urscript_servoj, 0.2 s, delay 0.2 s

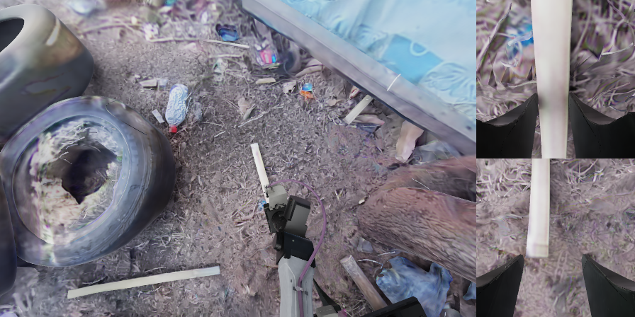R joints 77 92 31 -17 60 74, 180 -38 107, 87 -10 -48, -10 -99 4, 61. L joints -37 136 93 -30 -11 -30, 386 -36 34, 34 -1 -94, -8 -100 -2, 32. Camera 494 36 719, 21 -2 -98, -33 -94 -5
servoj([1.3373, 1.6064, 0.5416, -0.3045, 1.0559, 1.2973]) # right
rq_move(78) # right
servoj([-0.6447, 2.3662, 1.6148, -0.5312, -0.2002, -0.5302]) # left
rq_move(161) # left

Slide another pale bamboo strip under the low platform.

servoj([1.3490, 1.5979, 0.5410, -0.2954, 1.0908, 1.3078]) # right
rq_move(75) # right
servoj([-0.6671, 2.3229, 1.6135, -0.5316, -0.2392, -0.5509]) # left
rq_move(255) # left
